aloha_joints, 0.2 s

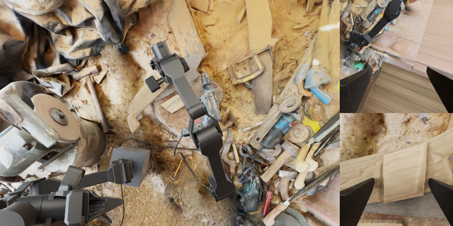R joints 35 139 114 -54 -1 -8, 417 99 30, 15 12 -98, 69 -73 1, 86. L joints -68 22 86 -80 10 -102, -7 130 423, 19 -94 -27, 30 -21 93, 86. Camera 161 37 903, 12 2 -99, 18 -98 0
[-1.190, 0.385, 1.496, -1.392, 0.166, -1.779, 1.00, 0.608, 2.420, 1.981, -0.940, -0.013, -0.147, 1.00]

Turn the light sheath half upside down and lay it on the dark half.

[-1.190, 0.385, 1.496, -1.392, 0.166, -1.779, 1.00, 0.608, 2.424, 1.981, -0.938, -0.007, -0.147, 0.54]
